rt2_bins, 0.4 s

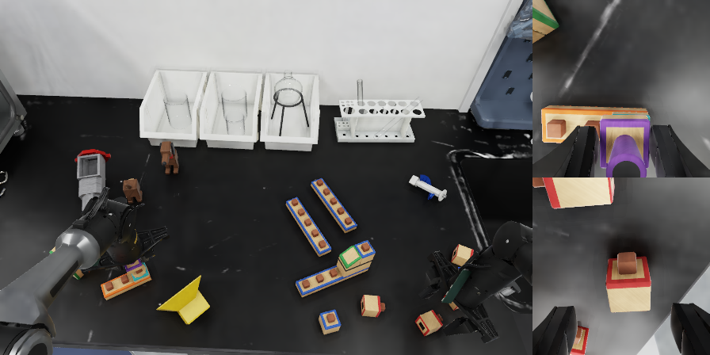R 289 -282 62, -9 27 -96, -92 -39 -3, 55. L 359 314 66, 19 16 -97, 53 -84 -4, 31. Camera -1 24 766, 65 3 -76, 5 -100 0

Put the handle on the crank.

0 128 128 128 128 128 128 111 127 127 123 126 124 128 255
